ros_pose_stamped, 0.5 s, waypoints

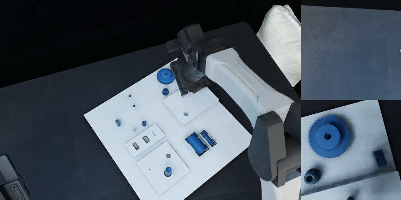R 463 -254 52, 32 0 -95, -1 -100 0, 35. L 330 251 208, 73 0 -69, 1 -100 2, 74. Camera 148 7 755, 42 -18 -89, -37 -93 1
right_pose: {position: {x: 0.4633, y: -0.2539, z: 0.0523}, orientation: {x: 0.987, y: -0.002, z: 0.163, w: 0.002}}
right_gripper: {position: 0.0346}
left_pose: {position: {x: 0.3303, y: 0.2505, z: 0.2080}, orientation: {x: 0.919, y: 0.008, z: 0.395, w: 0.005}}
left_gripper: {position: 0.0738}

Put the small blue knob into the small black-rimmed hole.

right_pose: {position: {x: 0.4811, y: -0.2520, z: 0.0350}, orientation: {x: 0.986, y: 0.000, z: 0.167, w: 0.000}}
right_gripper: {position: 0.0343}
left_pose: {position: {x: 0.3303, y: 0.2504, z: 0.2080}, orientation: {x: 0.919, y: 0.008, z: 0.395, w: 0.005}}
